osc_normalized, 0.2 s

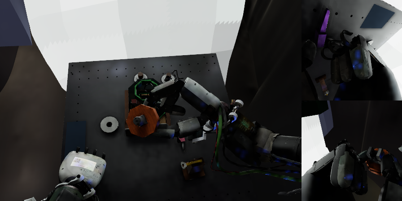R 388 19 221, -40 81 42, -91 -29 -30, 24, tips 40 95 66, 43 44 72, 23 74 2, 36 73 -13, 47 71 -29. L 311 171 13, -14 -34 -93, 99 -6 -13, 17, tips 34 -93 75, 32 -47 77, 25 -73 17, 41 -70 5, 56 -67 -8. Camera 160 47 690, 50 -6 -86, -13 -99 0

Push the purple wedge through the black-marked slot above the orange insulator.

[0.000, 0.000, 0.000, 0.000, 0.000, 0.000, 1.00, 0.000, 0.000, 0.000, 0.000, 0.000, 0.000, 0.000, 0.000, 0.000, 0.000, 0.000, 0.000, 0.000, 0.000, 0.000, -0.002, -0.003, -0.005, -0.003, 0.004, -0.002, 0.83, 0.000, 0.016, -0.005, 0.000, -0.013, -0.005, 0.000, 0.000, 0.000, 0.000, 0.000, 0.000, 0.000, 0.000, 0.000]
